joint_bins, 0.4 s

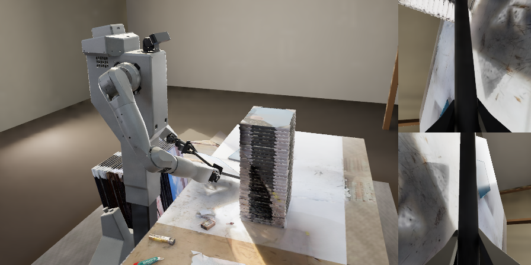R joints -33 -14 84 64 44 33 -3, 392 258 158, -10 94 -32, 32 33 89, 18. L joints -59 24 14 -96 -50 -24 -23, 168 455 167, 93 -11 -34, -36 -31 -88, 18. Camera 984 -1643 1142, -33 88 -34, 94 35 0

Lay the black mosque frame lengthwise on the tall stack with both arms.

125 116 120 170 115 106 152 0 127 96 170 96 127 97 170 0
